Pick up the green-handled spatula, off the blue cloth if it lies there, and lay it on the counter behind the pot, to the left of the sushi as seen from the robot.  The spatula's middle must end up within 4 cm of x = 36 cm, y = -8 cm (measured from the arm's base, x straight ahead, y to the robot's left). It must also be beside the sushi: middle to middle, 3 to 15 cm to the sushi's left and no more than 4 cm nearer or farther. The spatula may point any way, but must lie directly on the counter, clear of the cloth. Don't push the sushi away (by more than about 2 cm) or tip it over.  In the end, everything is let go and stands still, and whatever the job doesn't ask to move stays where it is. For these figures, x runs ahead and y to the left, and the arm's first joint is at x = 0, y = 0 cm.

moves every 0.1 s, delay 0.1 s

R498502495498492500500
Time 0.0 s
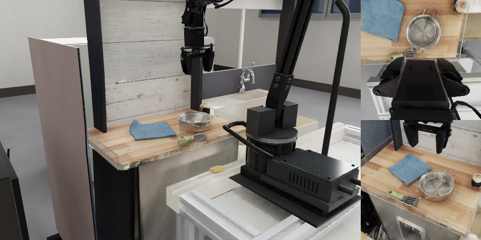C519 R515533442497600500420498440056

R496501489498484501500
R495502487497481502500
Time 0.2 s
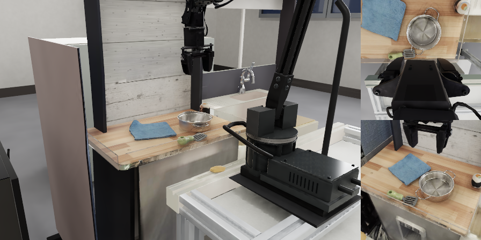C519 R515533442498600499425498434056

R494503486496480502500
R494503487497481502500
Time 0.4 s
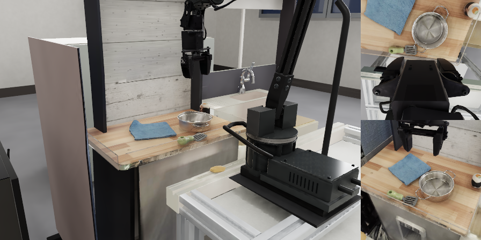C519 R514535440498600495435495424056

R494504486497481502500
R494504487497481502500
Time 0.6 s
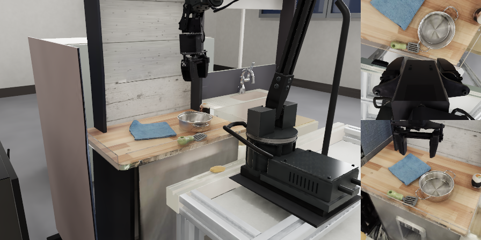C519 R513537438499600491446492416056

R494505488497480502500
R493506489497481502500
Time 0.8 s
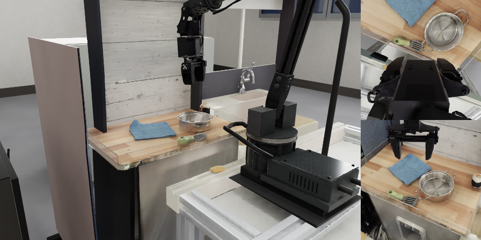C519 R513538436500599488459489410056

R494507489497481502500
R494507490497480502500
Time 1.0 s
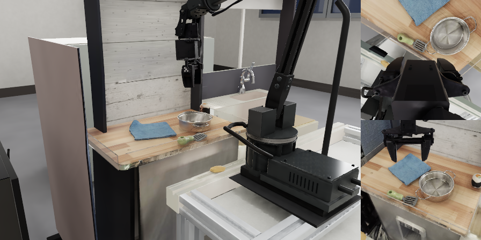C519 R512540434501599485472486405056

R495507490497481502500
R495508490496481502472
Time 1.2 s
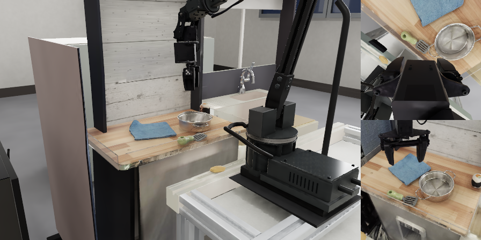C519 R511541432502599483486484402056

R495510490496480502472
R495511491496481502485
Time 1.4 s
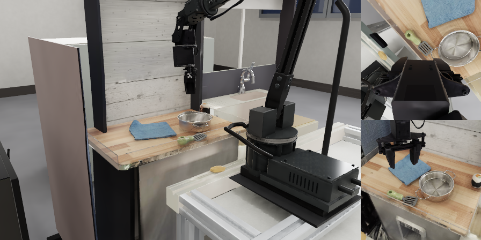C519 R510543431504598481497481402044

R495510492496481501500
R496511493496481501500
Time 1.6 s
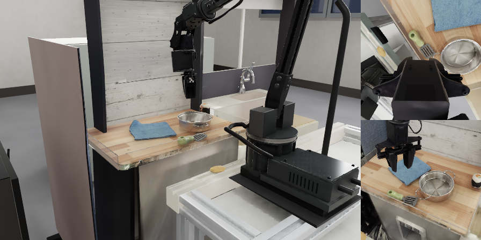C519 R510545430506598479511478403029

R496511493496481502500
R496511494496481502500
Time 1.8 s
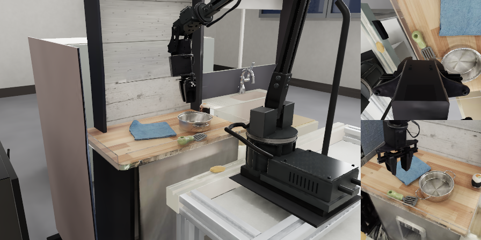C519 R509549429510597477528475407029

R496511494497481502500
R497513494496481501500
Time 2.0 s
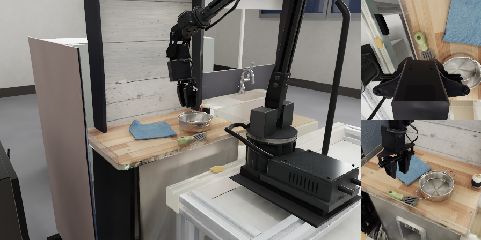C519 R508550428512596475538473412029

R498512495496481501500
R498513496498486501500
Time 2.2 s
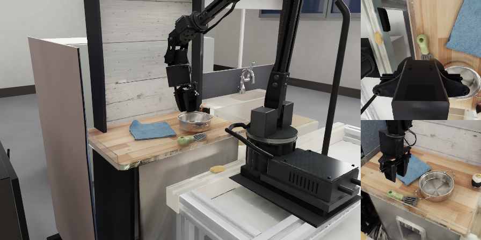C519 R508553428515596474550470419029

R498513497499491501500
R498510497499494501500
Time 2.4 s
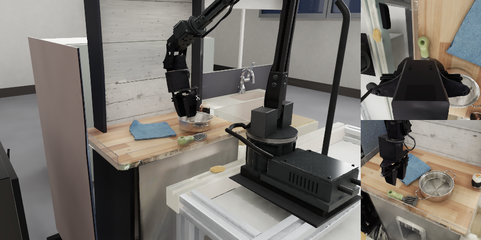C519 R507556427517595474558469425029

R499508498499495501500
R499504498500497501500
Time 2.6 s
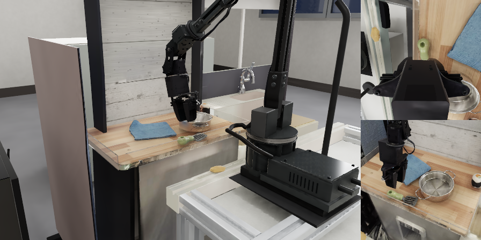C519 R507559427518595474562468428029

R499503499
R498504499
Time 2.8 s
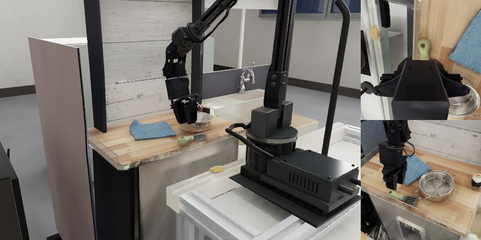C519 R507561426519595473563468430029

R499505499
R499506499
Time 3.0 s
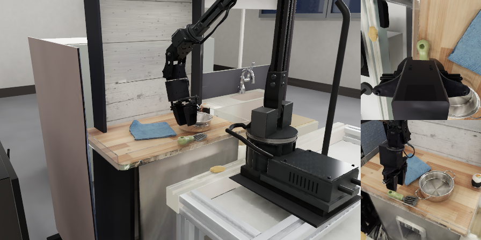C519 R507562426519595474564468430029

R498503499
hold
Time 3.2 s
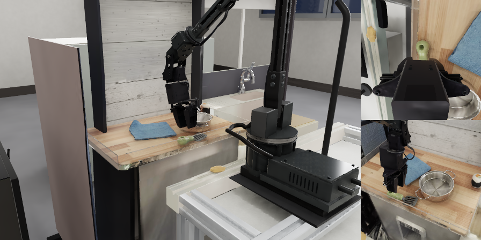C519 R507563426519595474564468430029

hold
R498499500
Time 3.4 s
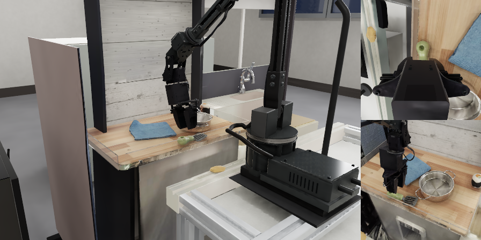C519 R507563426519595474564468430029

R499499500
hold
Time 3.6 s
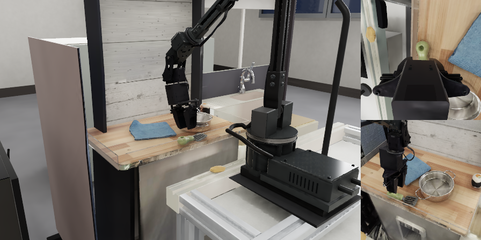C519 R507564426519595474564468430029

hold
R498498500
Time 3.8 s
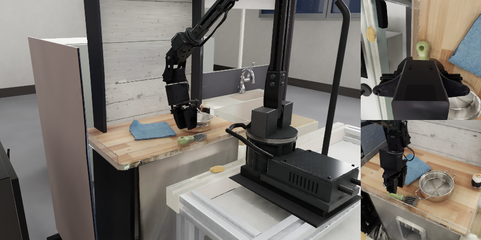C519 R507564426519595474564468430029

R498498500
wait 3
R498506501
R497514502
R499515501
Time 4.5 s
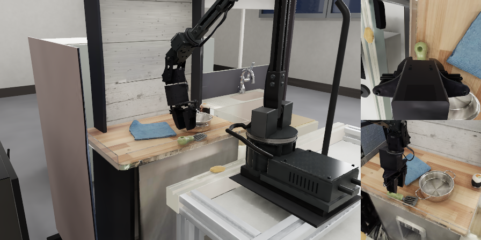C519 R506565427517595475564470430029

R502513499
R501509499
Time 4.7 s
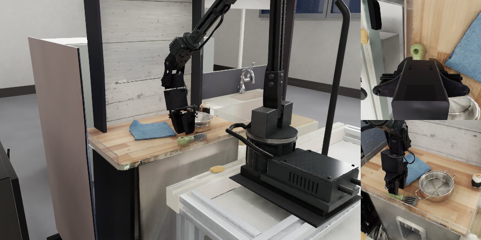C519 R506568427518595475564470429029

R501507499
R499504500
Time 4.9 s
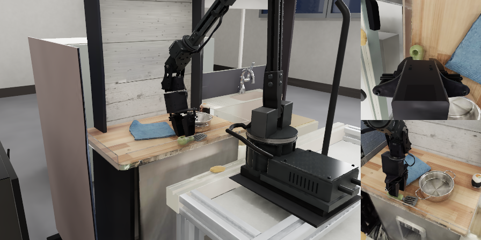C519 R506569427518595475564469429029

R496502500
R491502503
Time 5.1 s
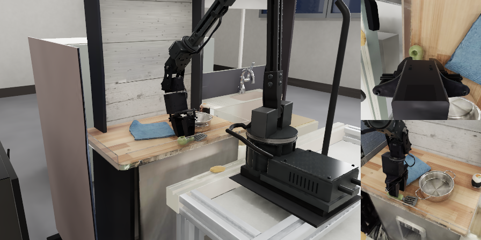C519 R506569427518595475564469429029

R488502503
R486502503
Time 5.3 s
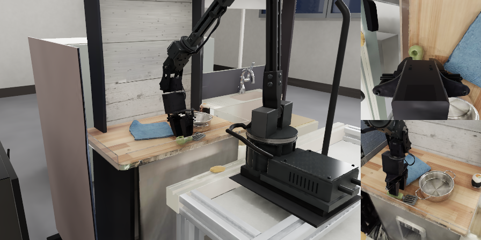C519 R504569427518595475565469430029

R487502502
R491500501
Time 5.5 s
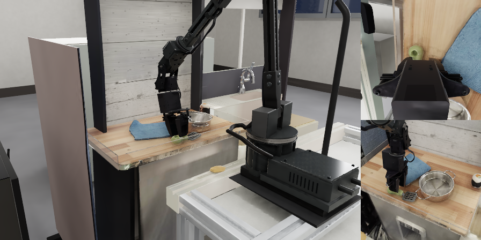C519 R501569428518595475565469430029

R494499500
R497494499503500502500
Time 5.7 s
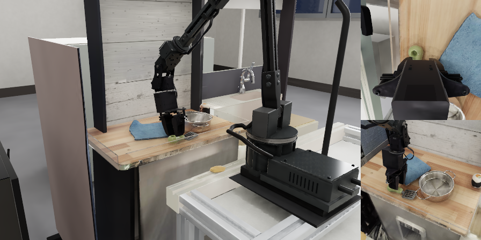C519 R500569429518595475565470430029

R499489499507500505500
R502487497510500509506
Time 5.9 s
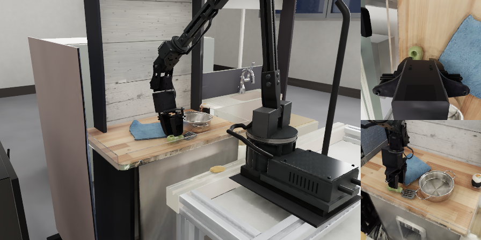C519 R499569428517596476565471429029

R504488495512500511506
R505492495510500509500
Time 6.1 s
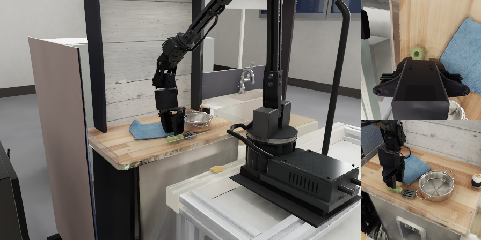C519 R499567427510598482566480427032

R503496495508499507500
R502498497505499503500
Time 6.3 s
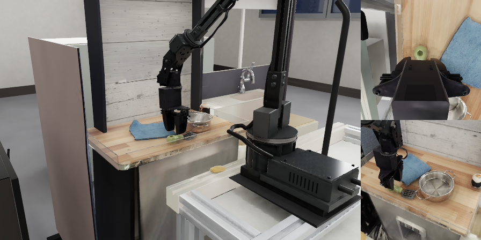C519 R500566426504599488567488426034

R501498499
hold
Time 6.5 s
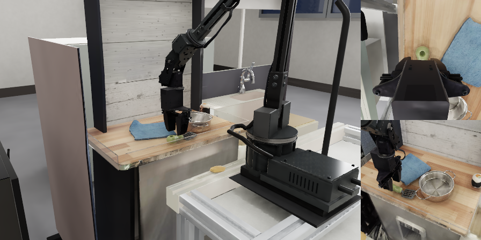C519 R501566425503599490567491427034

hold
hold
hold
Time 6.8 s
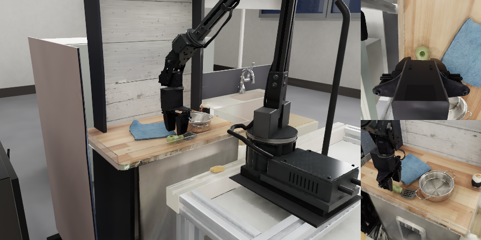C519 R501566425503600491567491427034

hold
hold
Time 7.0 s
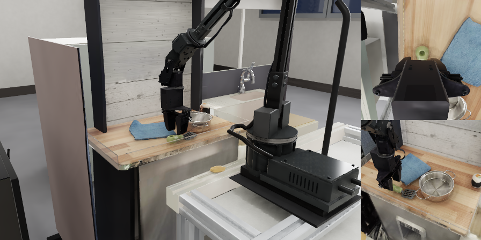C519 R501565426503600491567491427034

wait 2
R499505499500501501505
R498509498500502500505
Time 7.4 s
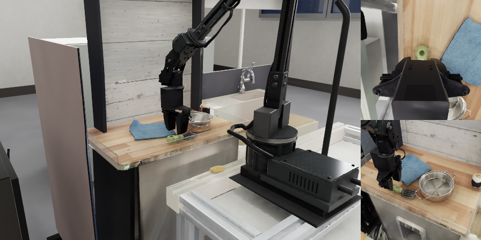C519 R501565426503600491568492427034

R498509497
R499509497
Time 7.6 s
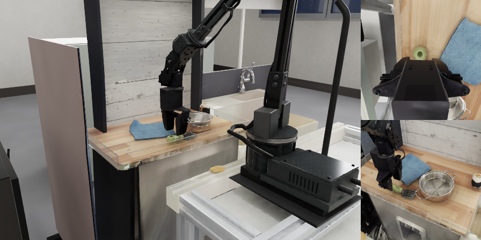C519 R500566426500600493566495425039

R500510497499501499500
R501510498
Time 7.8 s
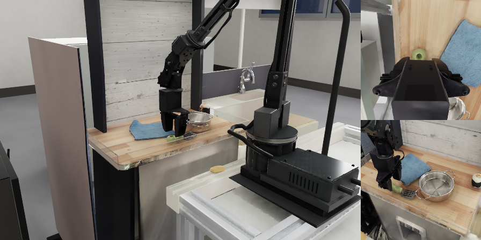C519 R499567426500600494566495425039

R502508498
R501507498
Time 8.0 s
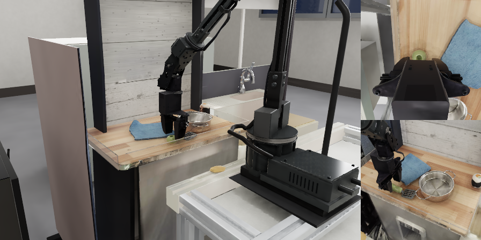C519 R499568425500600494566495425039

R501508498
R501507498499500499461
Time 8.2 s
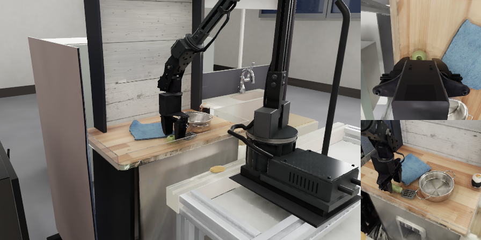C519 R499569426500600494566495425039

R501505499499500499461
R501503499499500499476
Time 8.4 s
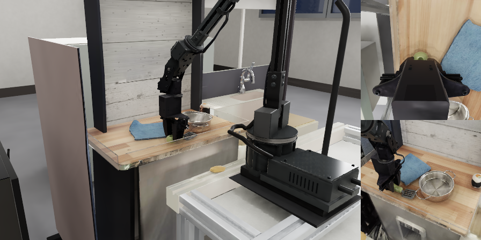C519 R499570425500600494566495425024

R501503499499500499478
R501503499499500499478
R501503499499500499478
R501503499
R501503499
R501503499
R501502499
R501502499
R501502499
R501502499
R501502499
R501502499
R501502499499500500514
R501502499499500500507
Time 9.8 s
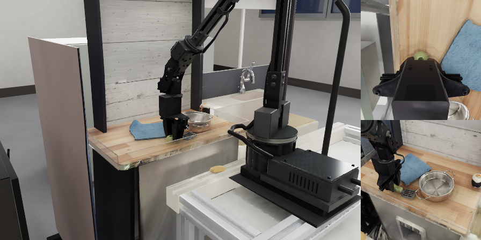C519 R499570425500600494566495425023

R501503499
R500503500
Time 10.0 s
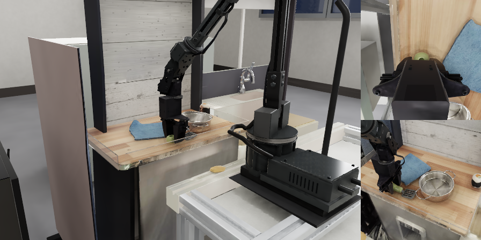C519 R499571425501600493566494425031

R501502500
R501501500
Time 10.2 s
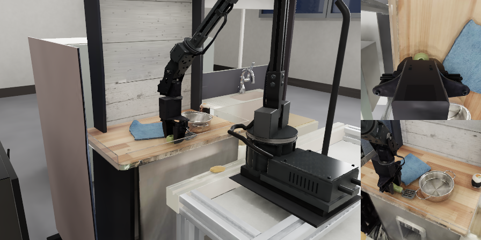C519 R499571425501600493566494425030

R500501500500500500471
R500501500500500500471
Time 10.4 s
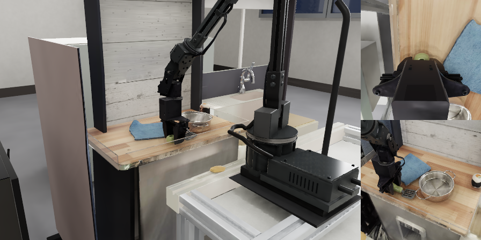C519 R500571425501600493566494425026

R500500500500500500478
R500500500500500500478
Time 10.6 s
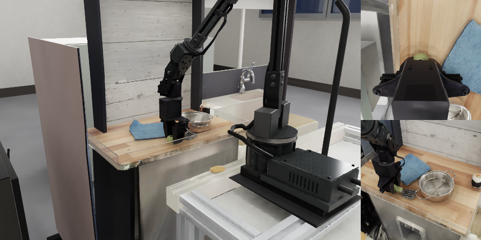C519 R500572425501600493566494425023

R500500500500500500478
hold
R494488498
R489475497
R483461506
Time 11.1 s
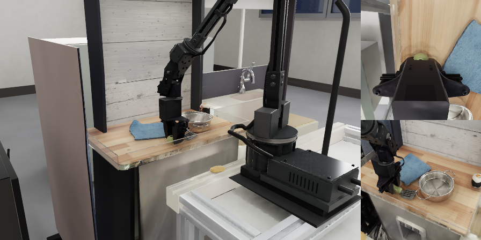C519 R499571424503600491565491425023

R479452518
R484464529502501502490
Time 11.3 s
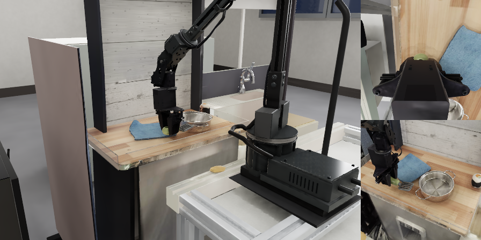C519 R496563426504599490566490425023

R490479535
R495487537
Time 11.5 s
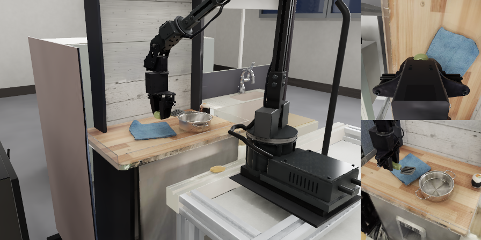C519 R491556431501600492567494426023

R499492528
R501498528499503499490
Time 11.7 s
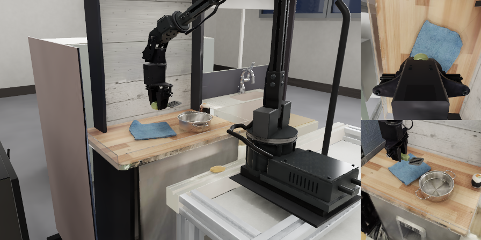C519 R490554436500600493567495426023

R501500534499504500490
R502502539499505500490
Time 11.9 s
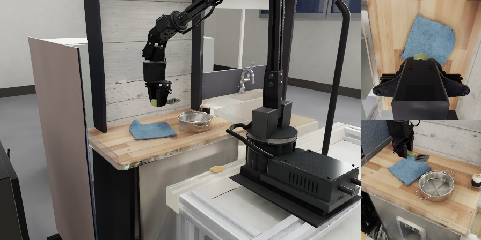C519 R489553443500600494566495425023

R504502528499504499490
R506507527499503499490
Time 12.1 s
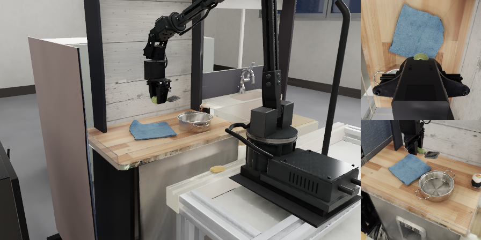C519 R489554450500600494564495423023

R508510531499503499490
R511513535499505499490
